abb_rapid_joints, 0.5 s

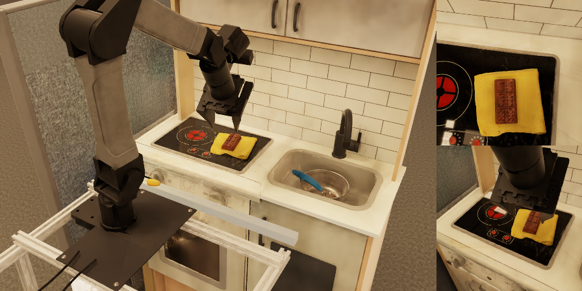R joints -11 87 55 -26 -10 -15, 337 -43 166, 55 8 -83, 13 -99 -1, 59. Camera -469 -504 668, 74 44 -51, 51 -86 0
MoveAbsJ [-10.5,87.0,55.5,-26.4,-10.2,-15.1], vmax, fine, tool0;
g_MoveTo 59.1;

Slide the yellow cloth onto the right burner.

Stop;
